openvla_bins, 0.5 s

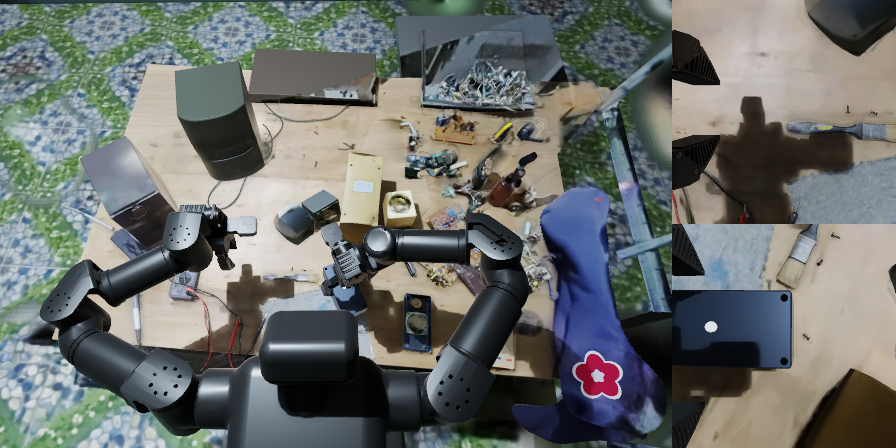R 38 183 1190, 1 41 91, 92 -37 16, 108. L -308 94 1179, 0 41 91, 1 91 -41, 48. Camera 1244, -1 -41 -91

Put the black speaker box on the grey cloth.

121 125 130 128 130 131 255 123 126 126 128 128 128 115
